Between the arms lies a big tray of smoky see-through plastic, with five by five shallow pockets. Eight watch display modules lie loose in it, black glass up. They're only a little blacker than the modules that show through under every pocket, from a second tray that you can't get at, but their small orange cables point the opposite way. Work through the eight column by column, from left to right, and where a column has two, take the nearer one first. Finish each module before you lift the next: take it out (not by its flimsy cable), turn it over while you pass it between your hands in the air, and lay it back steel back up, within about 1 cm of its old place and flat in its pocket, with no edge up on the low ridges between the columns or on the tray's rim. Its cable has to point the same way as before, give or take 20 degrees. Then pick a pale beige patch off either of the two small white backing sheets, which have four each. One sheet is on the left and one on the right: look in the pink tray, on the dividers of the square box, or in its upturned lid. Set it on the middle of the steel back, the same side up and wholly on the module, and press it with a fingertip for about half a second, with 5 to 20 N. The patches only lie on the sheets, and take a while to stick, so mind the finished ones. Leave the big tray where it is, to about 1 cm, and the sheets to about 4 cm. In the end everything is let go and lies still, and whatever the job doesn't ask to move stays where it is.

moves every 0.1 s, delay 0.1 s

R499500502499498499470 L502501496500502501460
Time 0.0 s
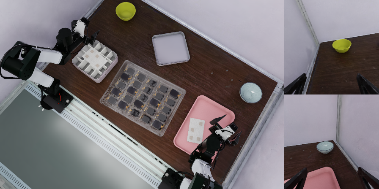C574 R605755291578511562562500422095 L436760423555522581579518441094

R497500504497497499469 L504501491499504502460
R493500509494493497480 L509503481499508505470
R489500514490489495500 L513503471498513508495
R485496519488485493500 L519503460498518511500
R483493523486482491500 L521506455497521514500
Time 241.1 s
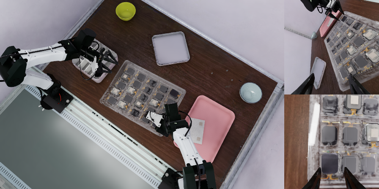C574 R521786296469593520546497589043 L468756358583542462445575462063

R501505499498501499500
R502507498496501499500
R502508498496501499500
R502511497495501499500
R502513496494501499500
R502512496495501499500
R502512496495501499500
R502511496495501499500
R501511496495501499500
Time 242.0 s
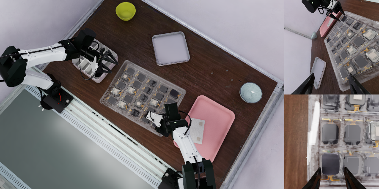C574 R521787295469593517546499589043 L468756358583542462445575462063

R501510497495501499500
R501508497496501499500
R501507497496501499500
R501507498497501499500
R501507498497501499500
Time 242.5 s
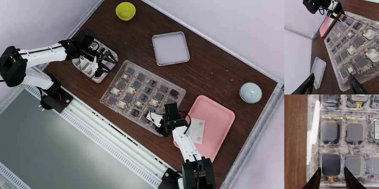C574 R521789295469594516546500589043 L468756358583542462445575462063

R501506498497501499500
R501505498
R501505498
R501505498498500499483
R501505498498500499483
R502505499498500498488
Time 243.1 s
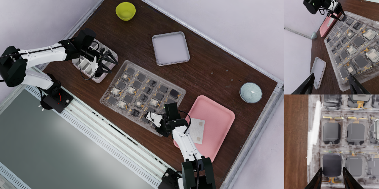C574 R521789294468594515546501589036 L468756358583542462445575462063

R503505500498501498493
R502500501500501498493
R502495502502501498493
R502484505506501500490
R501473509510502501490
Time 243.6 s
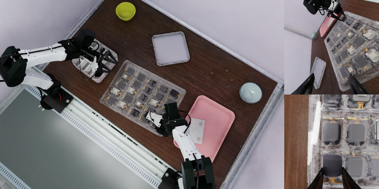C574 R521789295468594515546502589033 L468756358583542462445575462063

R499464513510504505490
R497458517510506508490
R495463518504509513490
R491467519499510518490
R488470518495511522490
